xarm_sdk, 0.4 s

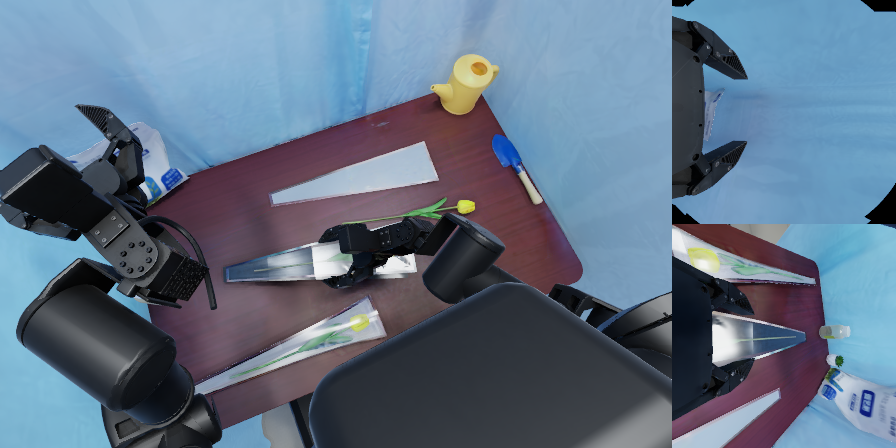R 302 15 61, 18 69 -70, 97 -24 1, 83. L 487 293 470, 89 45 -5, 45 -89 0, 108. Camera 155 40 836, 26 -10 -96, -36 -93 0
right.set_servo_cartesian([301.7, 15.1, 61.5, 179.5, -45.5, 76.3])
right.set_gripper_position(653)
left.set_servo_cartesian([487.3, 293.4, 470.2, -178.6, -87.0, 25.3])
left.set_gripper_position(850)

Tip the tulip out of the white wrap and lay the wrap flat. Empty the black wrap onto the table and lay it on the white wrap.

right.set_servo_cartesian([285.7, -50.0, 69.4, 180.1, -45.8, 76.0])
right.set_gripper_position(565)
left.set_servo_cartesian([487.2, 293.5, 470.2, -178.4, -87.0, 25.3])
